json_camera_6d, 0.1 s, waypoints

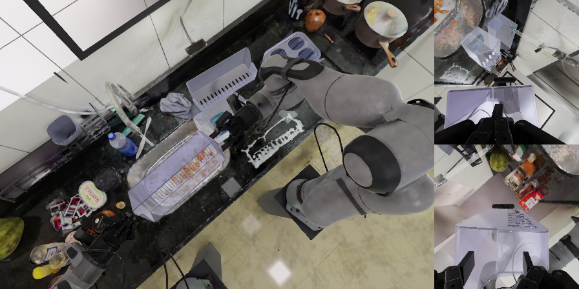R -2 -3 843, -75 66 -11, 46 63 63, 66. L -264 213 797, 58 -75 33, -44 -62 -65, 0. Camera 1122, 0 -23 -97
{"right": {"position": [-0.002, -0.003, 0.843], "rotation": [-0.483, -0.420, 0.768, 0.457, 0.627, 0.631], "gripper": 0.066}, "left": {"position": [-0.264, 0.213, 0.797], "rotation": [-0.688, -0.230, 0.688, -0.441, -0.621, -0.648], "gripper": 0.000}}

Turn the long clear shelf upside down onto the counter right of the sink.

{"right": {"position": [0.036, -0.036, 0.849], "rotation": [-0.633, -0.404, 0.661, 0.394, 0.566, 0.724], "gripper": 0.066}, "left": {"position": [-0.169, 0.157, 0.804], "rotation": [-0.610, -0.548, 0.573, -0.285, -0.523, -0.803], "gripper": 0.000}}
